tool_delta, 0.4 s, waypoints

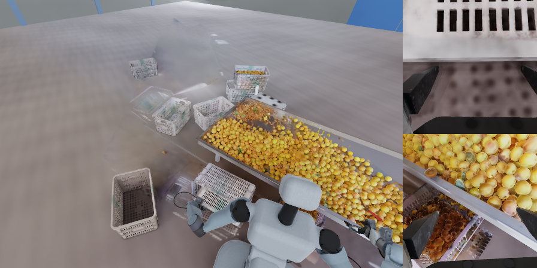R 960 1226 536, 0 58 81, 100 0 -1, 101. L 8 1765 912, 29 84 45, 84 0 -54, 101. Camera 1771, 0 67 74, 100 0 0

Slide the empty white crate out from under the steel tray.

L503500506497499504500
